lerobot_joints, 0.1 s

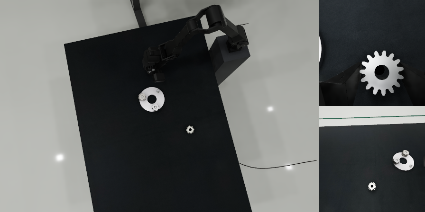R joints -1 129 60 6 1 0, 437 -8 35, 45 -2 -89, -2 -100 1, 46. Camera 485 378 1185, -4 -15 -99, -97 23 0
{"j1.pos": -0.7, "j2.pos": 128.7, "j3.pos": 59.9, "j4.pos": 5.7, "j5.pos": 0.6, "j6.pos": 0.5, "grip.pos": 53}

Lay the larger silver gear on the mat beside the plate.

{"j1.pos": -0.7, "j2.pos": 130.0, "j3.pos": 59.9, "j4.pos": 7.1, "j5.pos": 0.6, "j6.pos": 0.9, "grip.pos": 0}
